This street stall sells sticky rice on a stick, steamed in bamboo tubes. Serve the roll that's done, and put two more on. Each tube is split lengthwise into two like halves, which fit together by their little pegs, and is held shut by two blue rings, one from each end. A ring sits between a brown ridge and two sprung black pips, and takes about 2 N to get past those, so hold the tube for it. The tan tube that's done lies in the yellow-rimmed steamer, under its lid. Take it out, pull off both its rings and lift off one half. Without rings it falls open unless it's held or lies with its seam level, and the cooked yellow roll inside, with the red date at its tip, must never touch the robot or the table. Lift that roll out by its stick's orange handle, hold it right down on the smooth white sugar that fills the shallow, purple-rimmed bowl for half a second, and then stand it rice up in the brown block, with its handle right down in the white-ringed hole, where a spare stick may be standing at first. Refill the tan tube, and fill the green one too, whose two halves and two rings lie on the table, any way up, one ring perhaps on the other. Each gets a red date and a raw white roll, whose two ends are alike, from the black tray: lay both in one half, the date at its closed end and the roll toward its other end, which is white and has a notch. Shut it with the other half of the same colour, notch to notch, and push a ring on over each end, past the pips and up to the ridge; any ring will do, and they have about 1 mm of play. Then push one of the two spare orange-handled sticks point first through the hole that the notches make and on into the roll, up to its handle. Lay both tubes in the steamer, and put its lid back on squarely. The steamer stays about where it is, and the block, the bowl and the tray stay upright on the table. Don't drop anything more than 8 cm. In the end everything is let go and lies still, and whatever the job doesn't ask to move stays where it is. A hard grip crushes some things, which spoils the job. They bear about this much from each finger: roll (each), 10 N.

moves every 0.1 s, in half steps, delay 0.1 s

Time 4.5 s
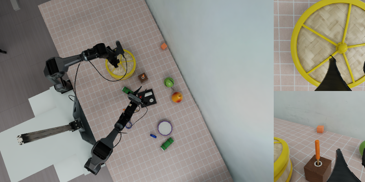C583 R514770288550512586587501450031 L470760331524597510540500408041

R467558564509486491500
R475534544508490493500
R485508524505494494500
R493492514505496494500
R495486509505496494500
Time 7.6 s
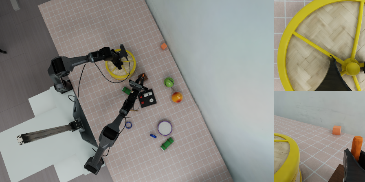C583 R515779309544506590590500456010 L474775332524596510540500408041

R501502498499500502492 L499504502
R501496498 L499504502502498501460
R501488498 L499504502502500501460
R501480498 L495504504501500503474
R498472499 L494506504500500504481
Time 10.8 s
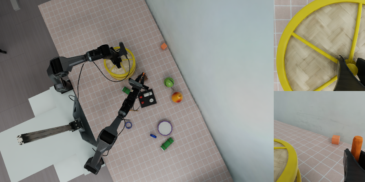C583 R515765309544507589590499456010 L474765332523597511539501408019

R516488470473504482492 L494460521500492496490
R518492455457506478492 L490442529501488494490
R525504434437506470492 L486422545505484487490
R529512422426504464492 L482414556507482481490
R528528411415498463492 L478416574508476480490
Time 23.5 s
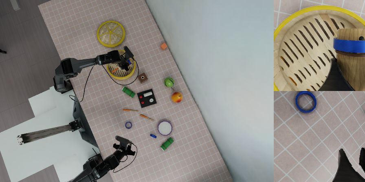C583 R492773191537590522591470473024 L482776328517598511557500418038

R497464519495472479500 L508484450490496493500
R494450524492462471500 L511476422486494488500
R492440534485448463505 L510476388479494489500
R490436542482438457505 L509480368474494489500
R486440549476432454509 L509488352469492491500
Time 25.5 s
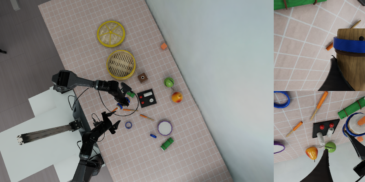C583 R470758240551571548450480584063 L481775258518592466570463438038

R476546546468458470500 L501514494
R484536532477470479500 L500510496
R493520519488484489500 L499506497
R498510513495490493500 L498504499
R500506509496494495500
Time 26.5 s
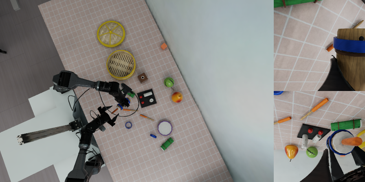C583 R467765247551572546433500574063 L481777257518592466570464439038

hold
hold
hold
hold
R507508504501502503500
R516516508501504503500
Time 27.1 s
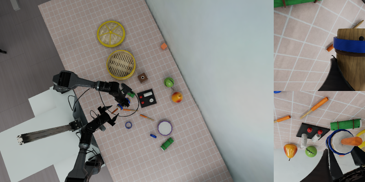C583 R467765247551572547432501573063 L481777257517592466570464439038

R526528515502506505500
R535536520502506505500
R536534523503506504500
R531530523
R525518517
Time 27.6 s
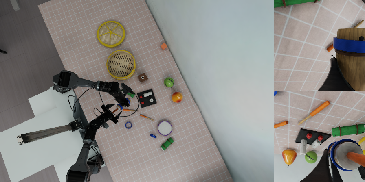C583 R471773251550574545433500574064 L481777257517592466570464439038

R520510513
R514502507
R510498503
R508496502
R508494502
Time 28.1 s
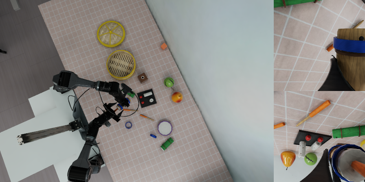C583 R473775252550574546433500574064 L481777257517592466570464439038

R507494499502504501495
R507496499502504501495
R505496498502502501490
R504498500502502501490
R503498499502502501490
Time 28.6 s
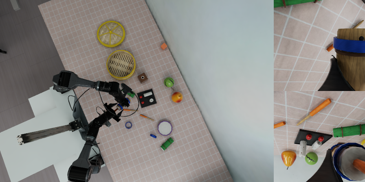C583 R474775252551573545433500575051 L481777257517592466570464439038

R500498500502502501490
R499498502502500501490
R500498500500500500490
R499498502500500500495
R499498502500500500495
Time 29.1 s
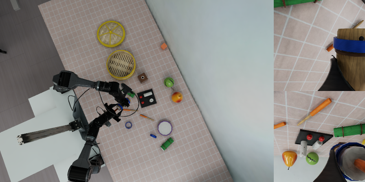C583 R474775252551573546434499575047 L481777257518592466570464439038

R497498496500500500495
R493498492498500499505
R487496486
R482494482499502502500
R471490474
R461486466
R452482457
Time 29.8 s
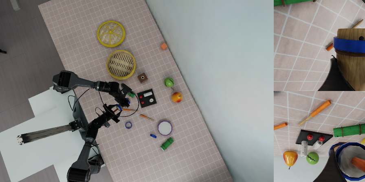C583 R471773250551573545434499575048 L481777257517592465570464439038

R448480453
R447480450
R451482446
R464476448500506504500
R474468451505510507500
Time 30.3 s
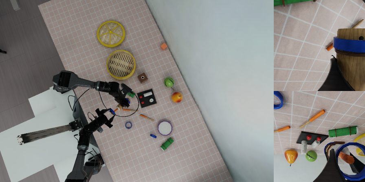C583 R461768243550573547433497575048 L481777257517592465570464439038

R497450458516522517500
R517438462526532524500
R535432466535544536500
R550428469542552544500
R557438468544558550500
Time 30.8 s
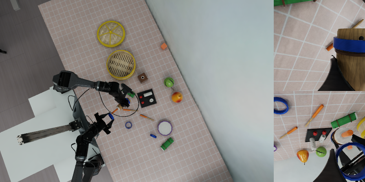C583 R465755236548572550455470584048 L481777257517592465570464439038

R558448467542560553500
R558466471541562555500
R558478476541562557500
R559494476540564559500
R560506479537564559500
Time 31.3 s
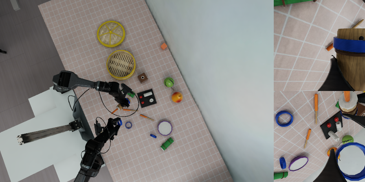C583 R479748228543576549513441580048 L481777257517592465570464439038

R563528483534564560500
R566544485532564561500
R568564486528566564500
R570574486528566564500
R571588485525566565500
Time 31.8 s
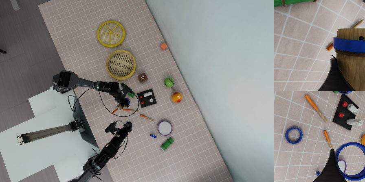C583 R493758223532583546570446547048 L481777257517592465570464439038

R574598484523566564500
R572610483522566563500
R572618483520564562500
R563618483516558556500
R555614485513550549500
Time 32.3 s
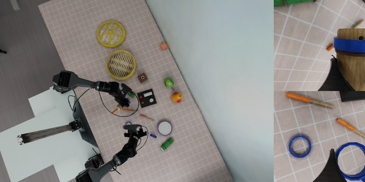C583 R508783218515588545598482502048 L481777257517592465570464439038

R537586490509536536500
R523562494505524525500
R512530499503514513500
R505512503502506505500
R503504504
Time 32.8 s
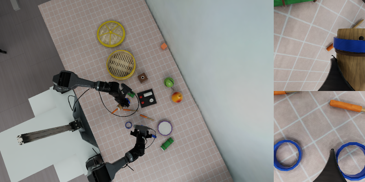C583 R513795216508589545599499485048 L481777257517592465570464439038

R500502504
hold
hold
R499510502 L499500502505504496500
R497516501501498503500 L497500501508510493500
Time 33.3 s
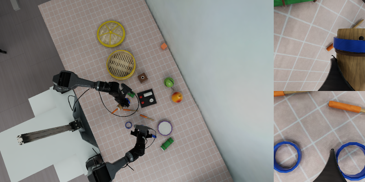C583 R513795216508588546599500484048 L481777257518592466570464439038

R497528501501496503500 L493502501517522484500
R496534500 L489498495524534476500
R496530498 L487494491532548469500
R495524497 L486492488537556463500
R493516496 L484490487541564460500
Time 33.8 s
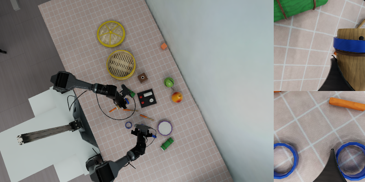C583 R513800217507588547599500485048 L479780257524594477550468420038

R493510496 L484490487542568458500
R493508496 L485488486542572458500
R491508495 L486486484542572458500
R491508495501498503514 L486484479542574458500
R491508495501498503511 L485484477541576460500
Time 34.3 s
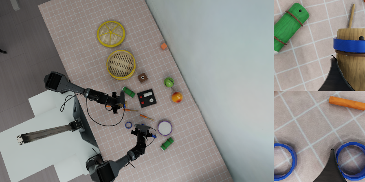C583 R513801217507588547599500485052 L474781255539591489499488401038

R493506496499498502506 L484482474541576460500
R495504497 L483482471540576462500
R496494495 L484482469534570464500
R493486492499500502500 L484482469531564466500
R496464482 L488482476522548475500
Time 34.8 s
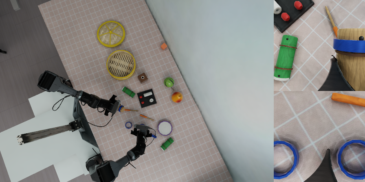C583 R513802216506588547599501485059 L470780251554584488452518414038

R496442473502502501500 L492482480515534480500
R483430480505508507500 L496482487506520488500
R472426488511516514500 L499484488502512492500
R454432510517530529500 L500486491501506494500
R442438526521538538500 L500486491500504496500
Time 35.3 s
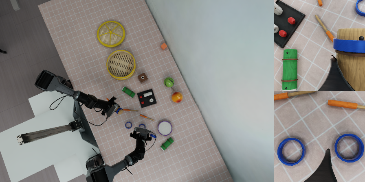C583 R510790213505586550597507477059 L468780249557581486442527423038

R432440541526548549500 L500486491
R426438548529554558500 L501486494
R422438552530554565500 L501488494
R422440552530554569500 L500492496
R422442552526550572505 L502496496
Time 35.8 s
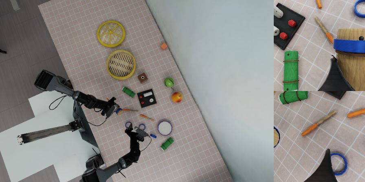C583 R497780221496577564570548447059 L468779248558580485442528424038

R423444550525548574505
R423448548523544577500
R424450547521540578500
R432456541518534574500
R436460537514528570500
